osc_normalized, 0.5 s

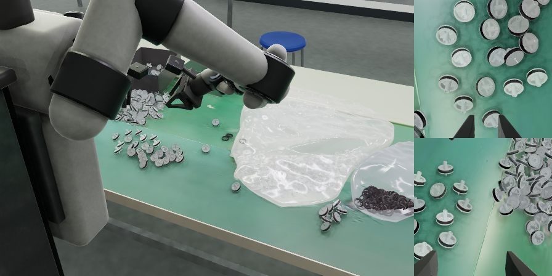R 446 5 147, -6 83 -56, 93 25 27, 41. L 391 124 137, -2 -28 -96, -99 10 -1, 14. Camera -441 -506 692, 76 34 -55, 41 -91 0

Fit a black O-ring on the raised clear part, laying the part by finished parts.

[0.000, 0.000, 0.000, 0.000, 0.000, 0.000, 0.05, -0.025, -0.033, 0.067, 0.017, -0.003, -0.023, 0.67]
